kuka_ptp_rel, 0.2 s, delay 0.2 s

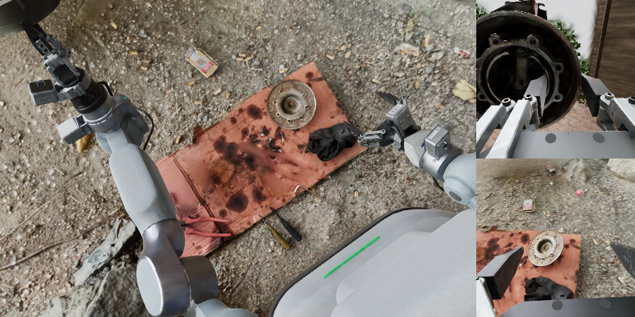R joints -114 74 29 123 11 -13 3, 308 -220 255, 82 10 -56, 12 -99 1, 101. L joints 19 -75 12 -30 -132 -4 80, 724 252 586, 58 -2 81, -81 3 58, 40. Camera 281 149 1283, 9 -7 -99, -58 -81 0

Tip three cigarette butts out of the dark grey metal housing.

L: PTP_REL {A1 -1.78, A2 -1.01, A3 -5.60, A4 -1.03, A5 5.77, A6 0.90, A7 0.11}
L: GRIP(0.0)
